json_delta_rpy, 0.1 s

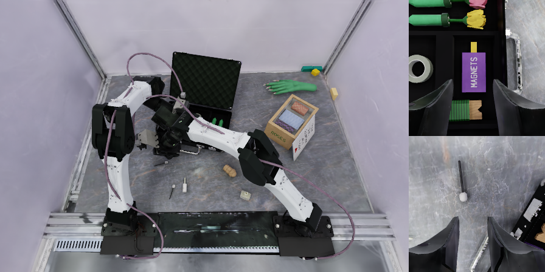R 264 188 65, -6 56 -83, 98 19 5, 33. L 382 125 83, -20 -78 -59, -97 24 1, 47. Camera -112 15 859, 49 3 -87, 1 -100 -3

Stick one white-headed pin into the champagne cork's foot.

{"right": {"position": {"x": 1.1, "y": 2.9, "z": -0.3}, "rotation": {"roll": -0.1, "pitch": 0.1, "yaw": 0.4}}}
